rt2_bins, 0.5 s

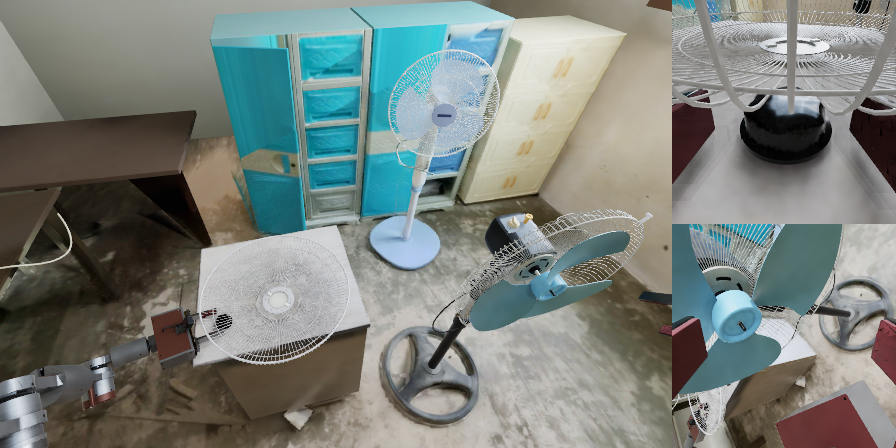R 387 -642 312, 67 30 -68, -44 -59 -68, 84. L 536 362 20, 50 -84 -21, -86 -51 0, 68. Base. Camera 62 3 892, 71 0 -70, 0 -100 0

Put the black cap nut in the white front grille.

0 128 128 129 129 128 128 0 130 125 127 128 127 127 168 128 128 128
